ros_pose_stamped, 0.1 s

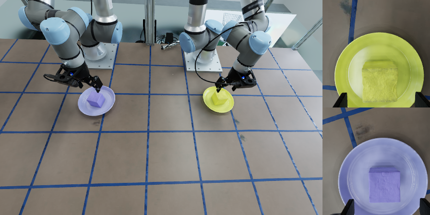R 378 -285 127, 0 0 -100, -27 -96 0, 87. L 351 414 108, 0 0 -100, 12 -99 0, 87. Camera 814 22 708, -50 6 -86, 2 100 6
right_pose: {position: {x: 0.3776, y: -0.2845, z: 0.1272}, orientation: {x: -0.991, y: 0.136, z: 0.000, w: 0.001}}
right_gripper: {position: 0.0872}
left_pose: {position: {x: 0.3511, y: 0.4142, z: 0.1076}, orientation: {x: 0.998, y: 0.059, z: 0.002, w: 0.000}}
left_gripper: {position: 0.0869}

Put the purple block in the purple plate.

right_pose: {position: {x: 0.3784, y: -0.2847, z: 0.1287}, orientation: {x: -0.991, y: 0.137, z: 0.000, w: 0.000}}
right_gripper: {position: 0.0876}
left_pose: {position: {x: 0.3513, y: 0.4143, z: 0.1077}, orientation: {x: 0.998, y: 0.059, z: 0.002, w: 0.000}}
left_gripper: {position: 0.0876}
